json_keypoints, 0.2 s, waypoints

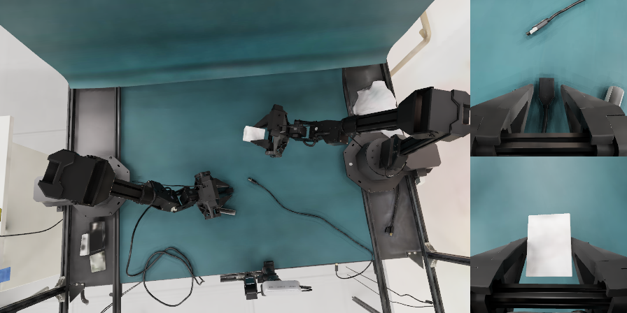R 118 -68 89, 21 79 -57, 97 -24 1, 42. L -54 45 22, 15 -77 -62, -98 -17 -2, 29. Camera -154 16 1007, 22 -1 -98, -9 -100 -1
{"right": {"points": [93.6, -163.4, 157.7, 88.4, -60.7, 88.5, 148.6, -75.9, 89.3]}, "left": {"points": [-72.5, 137.0, 96.3, -78.5, 40.4, 21.3, -30.2, 48.9, 22.5]}}

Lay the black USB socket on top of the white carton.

{"right": {"points": [93.8, -164.3, 156.9, 93.7, -62.2, 88.7, 144.1, -75.2, 89.0]}, "left": {"points": [-72.4, 131.5, 91.1, -79.6, 33.8, 17.8, -32.2, 41.8, 18.2]}}
